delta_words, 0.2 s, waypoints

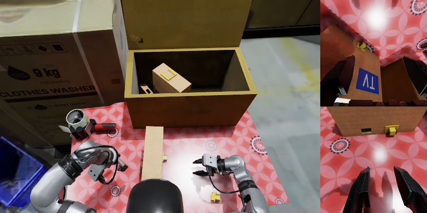R 147 853 244, -85 53 6, 9 2 100, 38. L -166 756 246, 20 96 19, -71 1 70, 79. Camera 899, 0 83 55, 100 0 0

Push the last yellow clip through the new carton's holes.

R right 28 up 5 near 21 cw 2 tipright 1 open 1 L right 0 open 1
